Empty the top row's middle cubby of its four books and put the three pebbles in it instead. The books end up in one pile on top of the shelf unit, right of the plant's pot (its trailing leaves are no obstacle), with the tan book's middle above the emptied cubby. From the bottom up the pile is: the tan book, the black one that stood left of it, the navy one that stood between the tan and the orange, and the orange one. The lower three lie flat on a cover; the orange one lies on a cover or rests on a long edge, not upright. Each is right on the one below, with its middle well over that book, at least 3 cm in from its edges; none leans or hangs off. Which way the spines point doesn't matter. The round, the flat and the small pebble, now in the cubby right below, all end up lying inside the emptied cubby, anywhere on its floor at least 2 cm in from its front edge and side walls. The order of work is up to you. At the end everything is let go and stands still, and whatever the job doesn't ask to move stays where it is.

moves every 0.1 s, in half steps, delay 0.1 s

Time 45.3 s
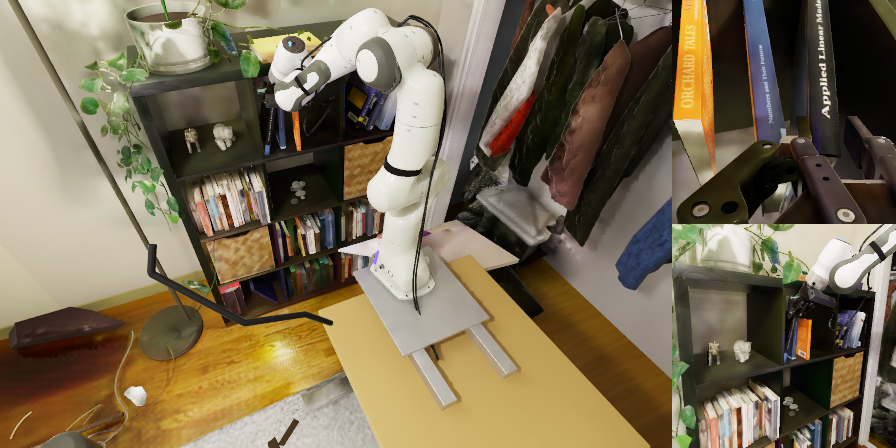C544 R438662579465578552408481465031e536578468

R494514508
R493512506
R491512506499498496470
R491512506499498496470
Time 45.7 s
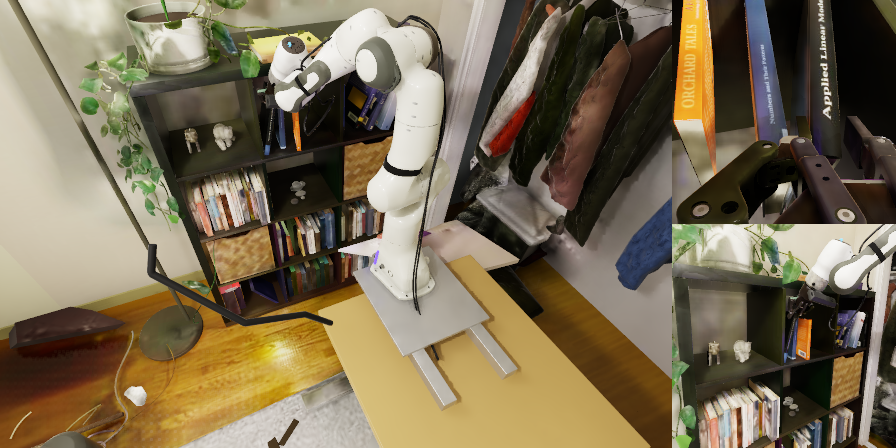C544 R438663580465578552408481466031e536578468

R491512506499498496471
R491512504499498496480
R493512504499498496480
R493512504499498496480
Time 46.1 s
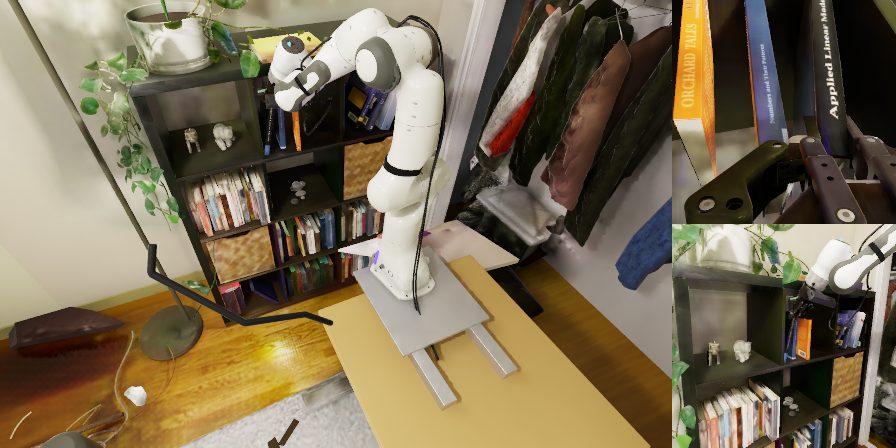C544 R438663580465578552408482466020e536578468

R493512506
R493512506
R493512506
R493512506
R498504492496496491490
R504496481492492483490
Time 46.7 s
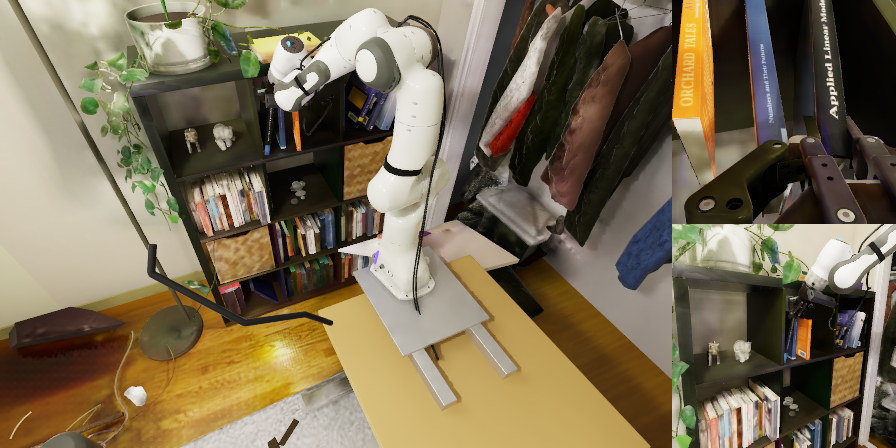C544 R437663580466578552408482466020e536578468

R515480458482490477490
R526468434475490473490
R528464434478492478490
R532448418472492478490
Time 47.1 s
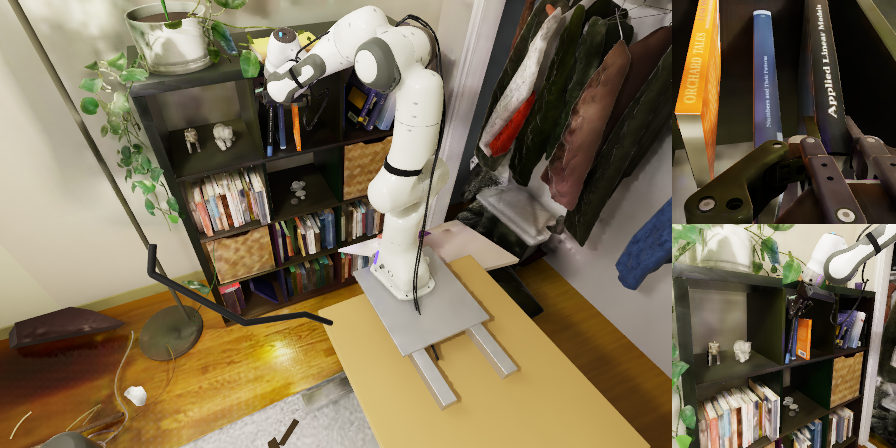C544 R438662575474586543407490465020e536578467

R535436405466492479490
R539420394460492479490
R539408388457490481490
R536410389466492487490
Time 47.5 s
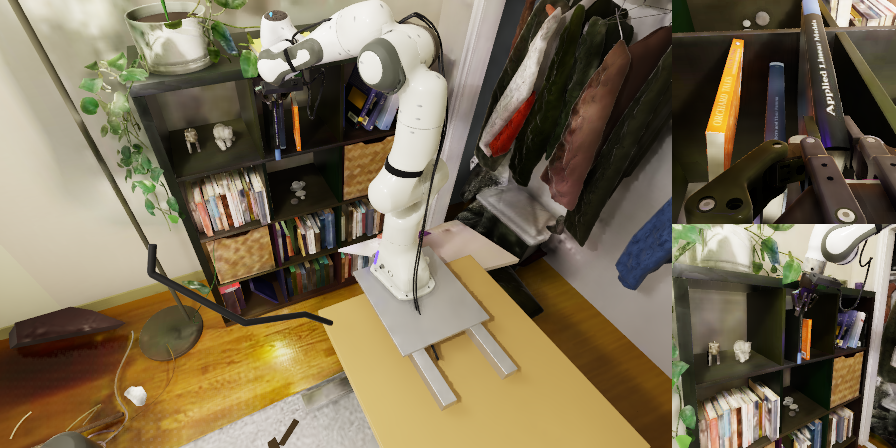C544 R445656563487596525406497465020e537576464

R529414397476492495490
R525422406484492500490
R519434424491492504490
R517438432495492505490
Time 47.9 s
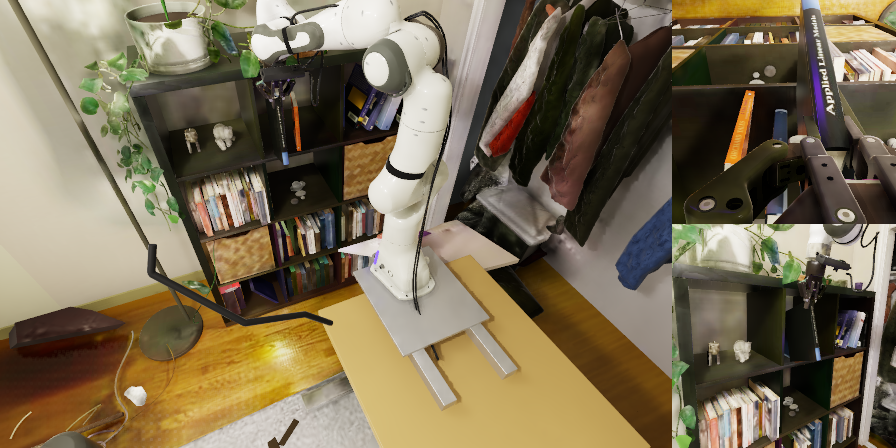C544 R449649551493599513406498465020e540575460

R514442439497492507490
R515448441497494507490
R515452443498494509490
R514456447498494509490
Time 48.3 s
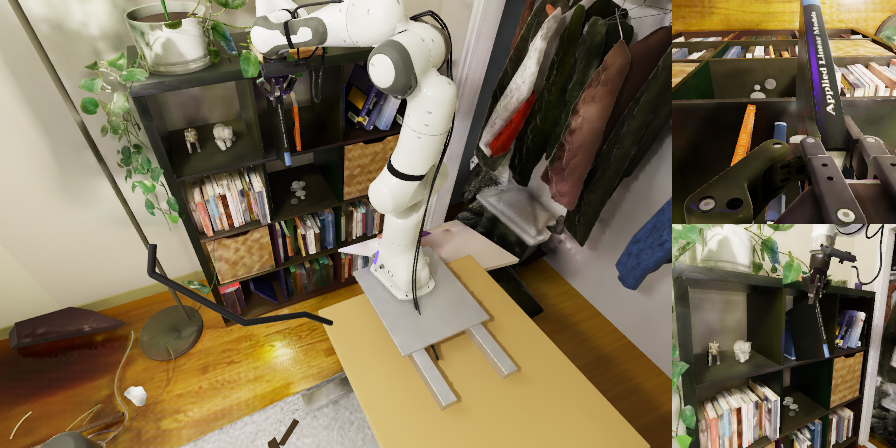C544 R451645545494599511406498465020e542575456

R513458452500494508490
R512460456500494508490
R511462458500494508490
R511462458500494508490
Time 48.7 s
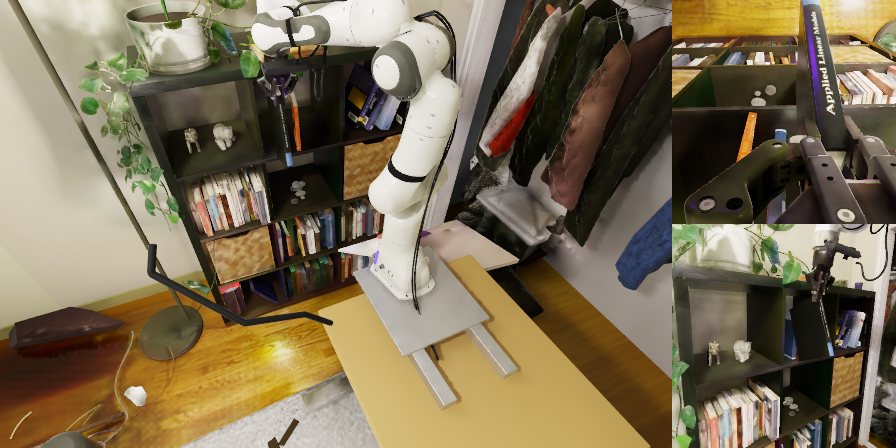C544 R452644542495599510406498465020e543574454

R509462459500494508490
R508464463500494508490
R504466466500494510490
R503470470502494510490
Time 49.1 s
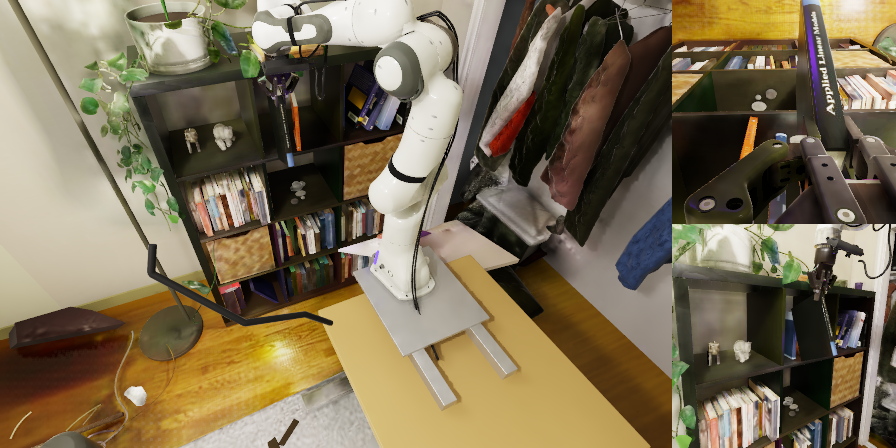C544 R453643540495599509407498465020e545574453

R502470475502494510490
R502472475502494510490
R501470477502494510490
R501470477502494510490
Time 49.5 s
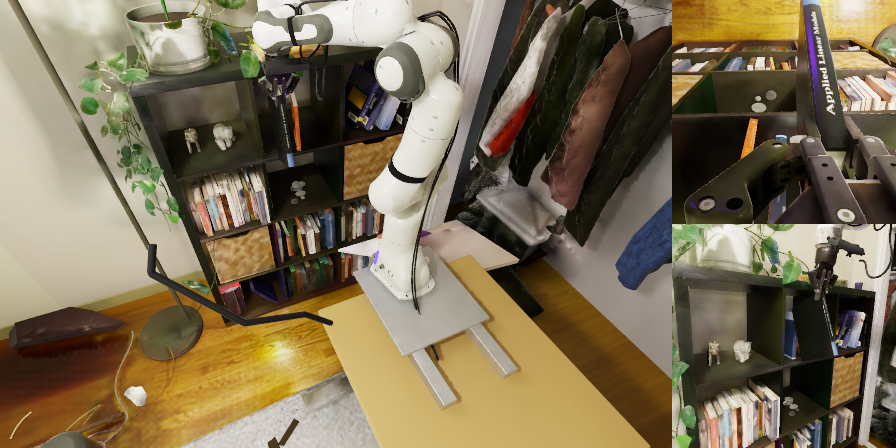C544 R454643540495599509406498465020e546574452

R501470477502494510490
R501470477502494510490
R520444446497494523490
R542420416494496534490
R562404414490498545490
R576398422489500550490
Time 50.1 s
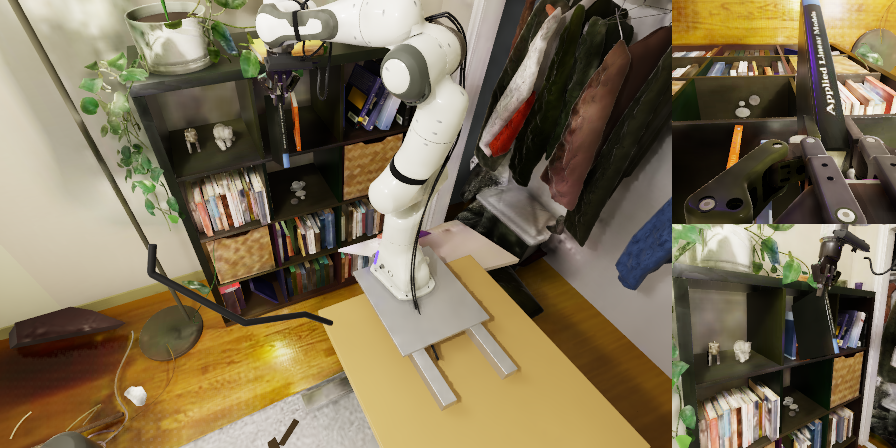C544 R454638533485599504408488463020e550574447

R574404448488502552490
R561414471484502555490
R543424492482500556490
R532428507482500554490
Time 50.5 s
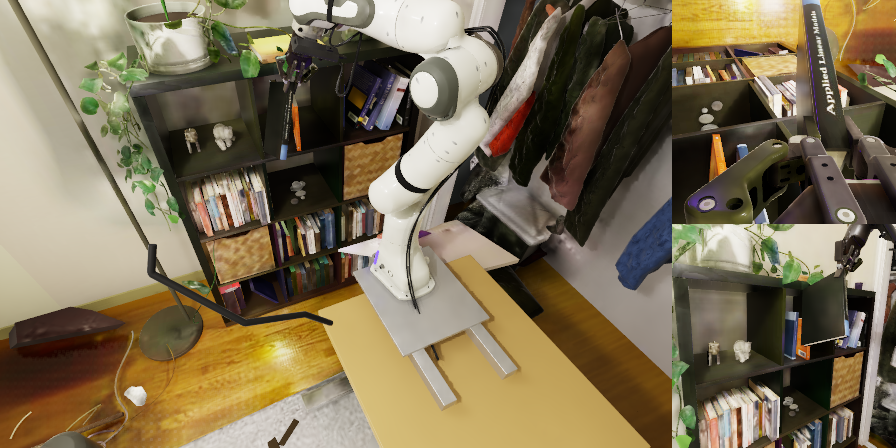C544 R466622525458591497415460466020e564576434

R526430514482500554490
R523428517482500554490
R525426517480502556490
R528426516481504558490
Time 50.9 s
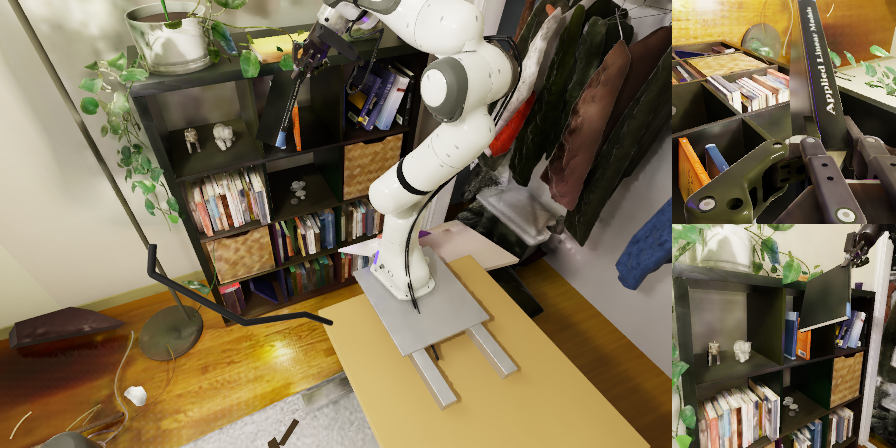C544 R471615529438577489427437472020e570577432

R533428519483504557490
R535428518483506557490
R536430520483506557490
R536428520483506559490
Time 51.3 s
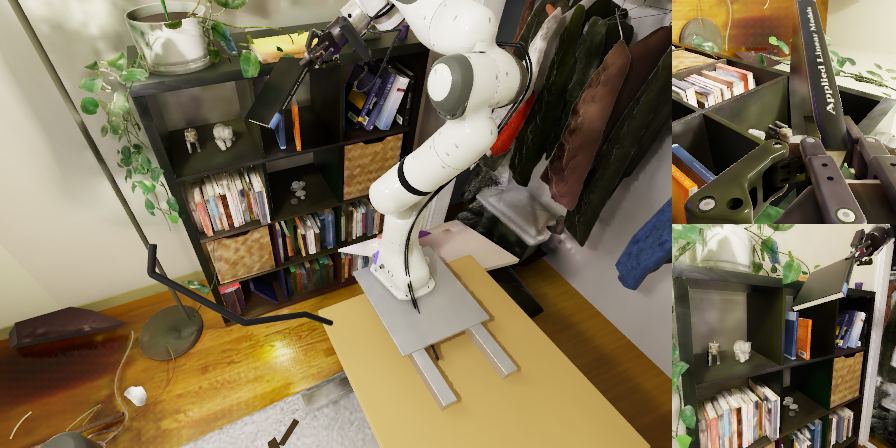C544 R477607534420558485445419480020e574578433

R537430524483508559490
R537430528483510559490
R539434534483514559490
R540436540485516559490
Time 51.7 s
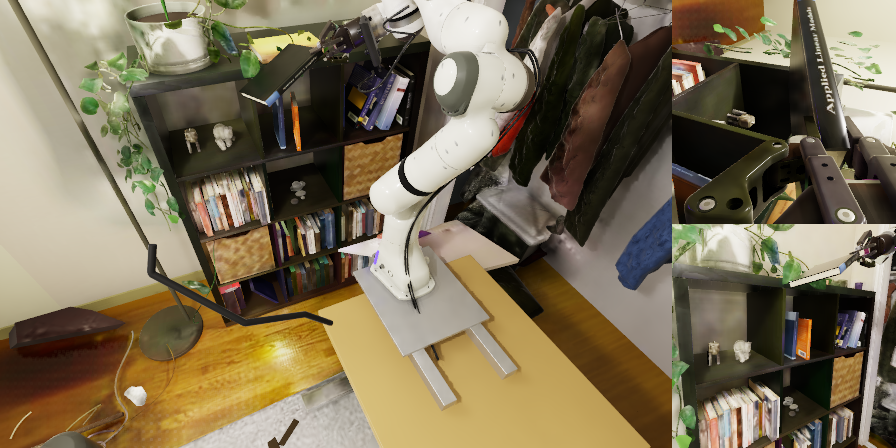C544 R484601540407535486467406489020e578579434

R543444552487522557490
R543450562486526555490
R534462576489530548490
R524472587491532539490
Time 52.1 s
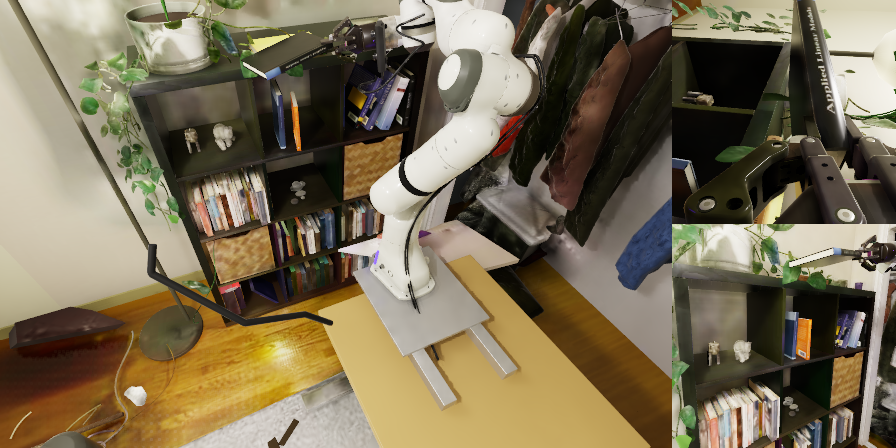C544 R491598549401511497489401498020e580580435

R514478585493530532490
R499486591497526523490
R488490597498522517490
R480494605501520512490
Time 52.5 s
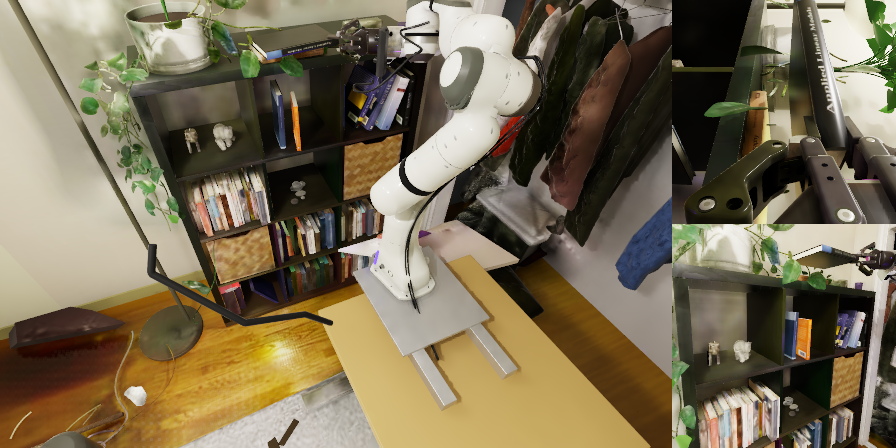C544 R494599561401500511500400501020e580580438

R479490587500514508490
R476488592501514506490
R474486599503514505490
R472486607505516505490
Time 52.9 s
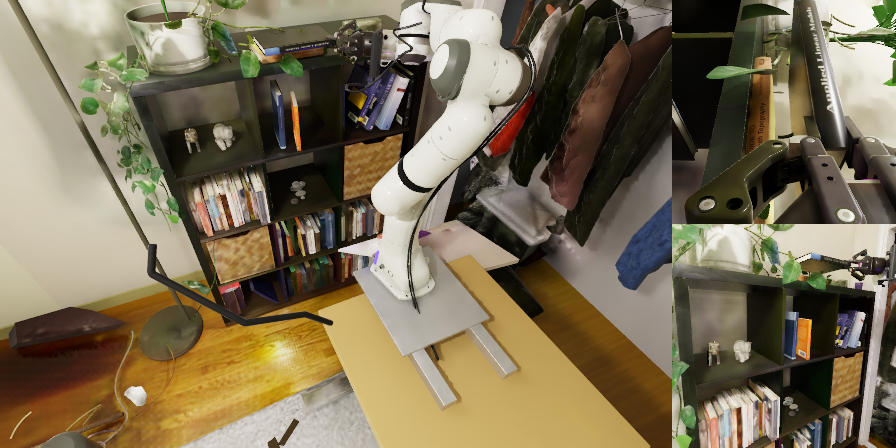C544 R492602572402500518501400502020e575578445

R471496603505512505490
R471506593503508503490
R474516572502504501490
R479520550
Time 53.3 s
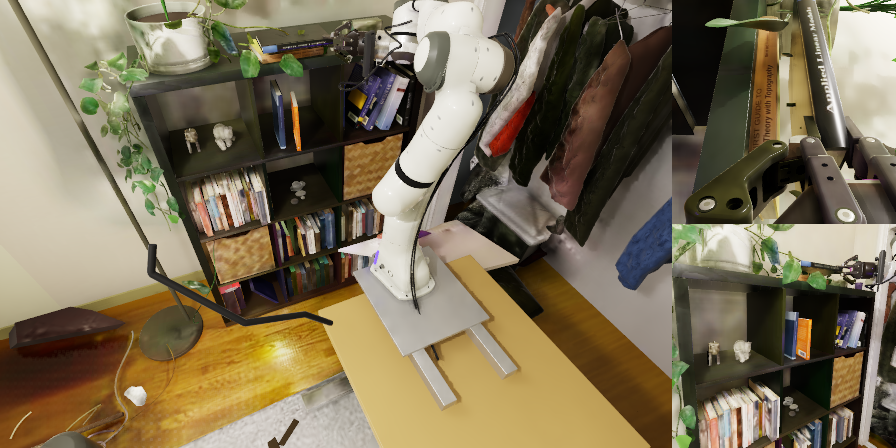C544 R489607583403501523499400502020e569576453

R486518530505500503490
R492522520
R493526516502500500490
R493534514
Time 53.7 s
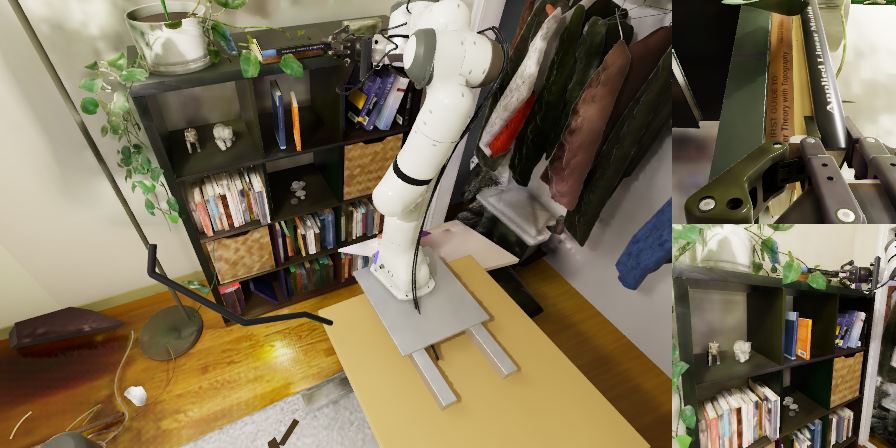C544 R488609585403500523500400500020e565575457

R493530514
R493526512
R493522512500502498540
R492520510500502498540
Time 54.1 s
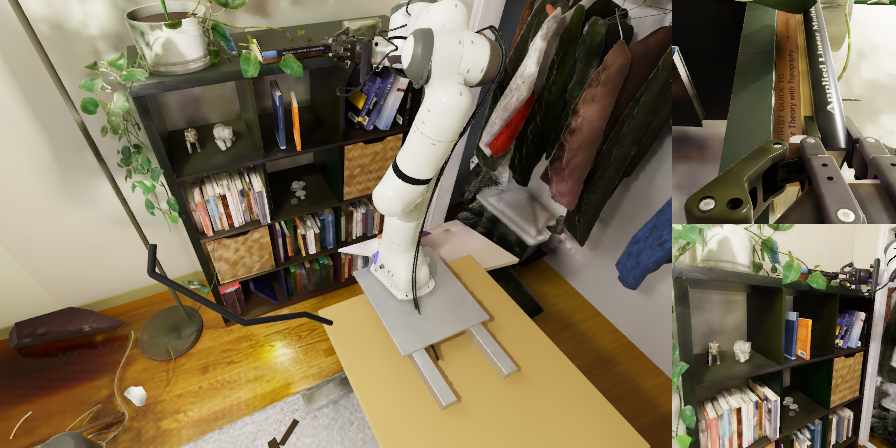C544 R488611586403500523500400500020e564575458

R492518510500500498540
R492518510500500498532
R492518510500500498521
R492518510500500498509
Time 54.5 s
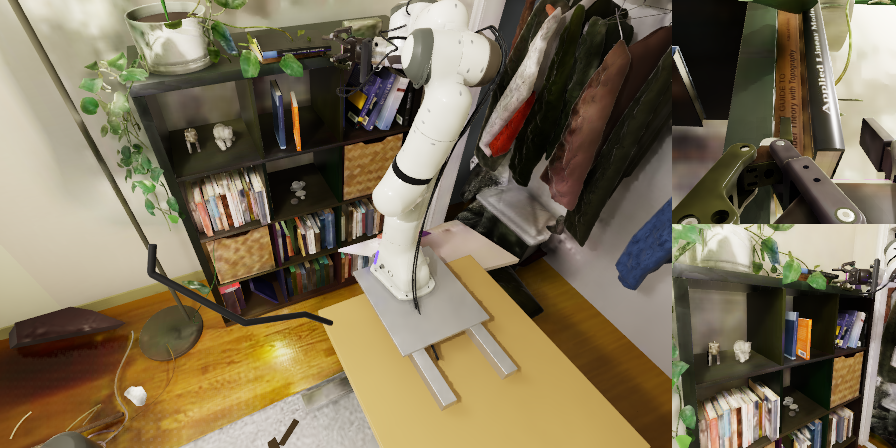C544 R488611586403500523500400499062e564575458

R492518510
R492518510
R492518510
R494516510
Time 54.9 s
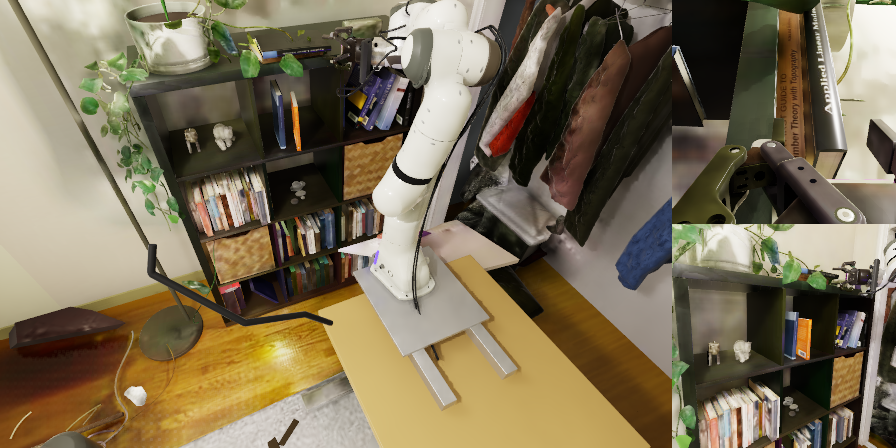C544 R488612586403500523500400499063e564575458

R498510509
R499502506
R501496504
R514494474
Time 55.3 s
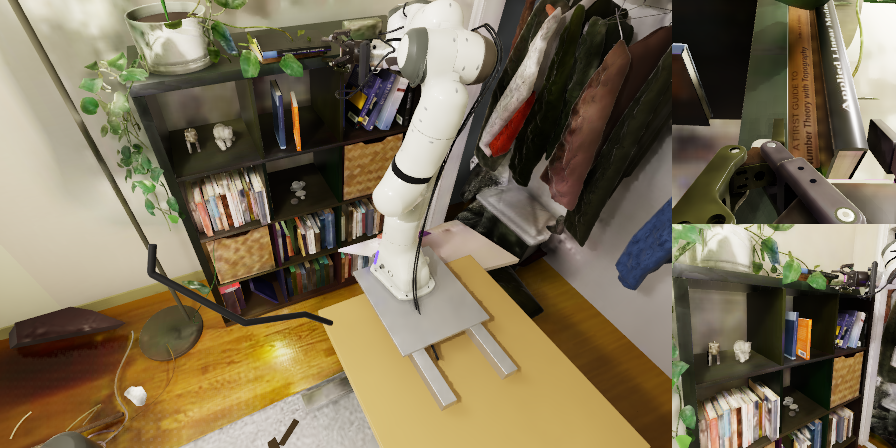C544 R487614587403501523499400500063e562575459

R529494448
R530492419
R533490394
R499480389500504500500
